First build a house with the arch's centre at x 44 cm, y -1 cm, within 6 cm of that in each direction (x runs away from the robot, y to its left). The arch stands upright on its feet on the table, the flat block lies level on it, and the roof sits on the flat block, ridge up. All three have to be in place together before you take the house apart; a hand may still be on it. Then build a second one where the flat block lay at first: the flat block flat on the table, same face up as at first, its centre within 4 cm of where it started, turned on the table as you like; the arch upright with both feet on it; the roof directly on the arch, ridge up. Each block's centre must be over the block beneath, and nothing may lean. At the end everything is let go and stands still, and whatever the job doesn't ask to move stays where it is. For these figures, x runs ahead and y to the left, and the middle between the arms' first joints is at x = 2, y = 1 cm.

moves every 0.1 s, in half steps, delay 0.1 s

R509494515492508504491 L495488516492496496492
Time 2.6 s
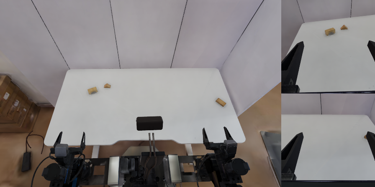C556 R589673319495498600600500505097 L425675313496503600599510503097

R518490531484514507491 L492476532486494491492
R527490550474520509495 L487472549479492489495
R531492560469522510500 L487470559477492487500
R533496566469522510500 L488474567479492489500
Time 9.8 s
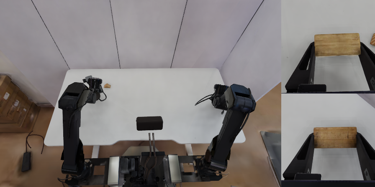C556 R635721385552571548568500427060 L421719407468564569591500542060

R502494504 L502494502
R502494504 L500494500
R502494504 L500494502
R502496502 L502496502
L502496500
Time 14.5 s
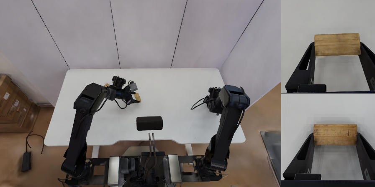C556 R626727388543570556579500439060 L500715386573564522528500404060

R502502498498502500460 L557530487500534500490
R502504498498502500460 L547536488500528500490
L528530493498518500490
R500488498 L514524497498508500490
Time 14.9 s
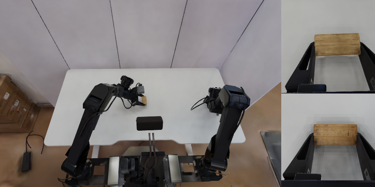C556 R626727388544570556579500439060 L510720383576565505506500400060

R500476498 L504520500500504500490
R500470500 L502518500
R502472508 L502512500
R495476510 L502508500
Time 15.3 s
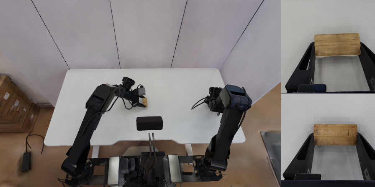C556 R626726386544572554579498439060 L511724382576565503504500400060

R492482506 L502504500
R488482505 L500506500
R488480507 L500508498
R486480507 L500508498
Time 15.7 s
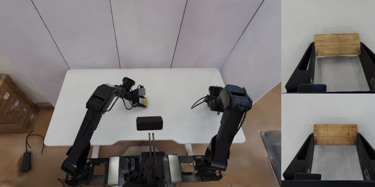C556 R625724387544572554578498438060 L511725383576565503503500400060

R488482507 L500508498
R494486508 L500508498498502500530
R498490508 L500508498498502500530
R500490506 L498508498498500502525
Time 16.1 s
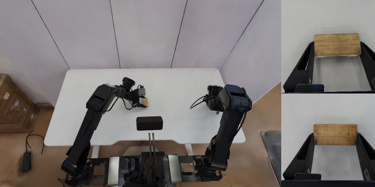C556 R623722387544572554579498438060 L511725383577564503503501400073

R500490506 L498502500500500500506
R500492506
R500494506
R500496504
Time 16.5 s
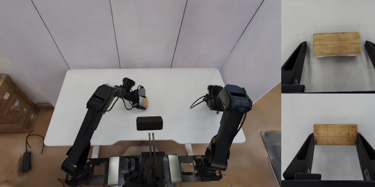C556 R623721387544571554579499438060 L511726383576564502503500400088

hold
hold
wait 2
R480500499500490500490 L500484500
R460498500500482500490 L500466500
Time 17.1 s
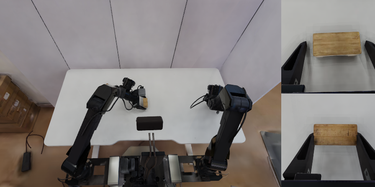C556 R623721387544571555579499438060 L511726382576564502503500400088

R436498497500472500490 L490446507500498500509
R426500494500466500490 L481432515502496498509
R424500494500460502490 L458444528502492498505
R426500492498458502490 L442462535502490500500
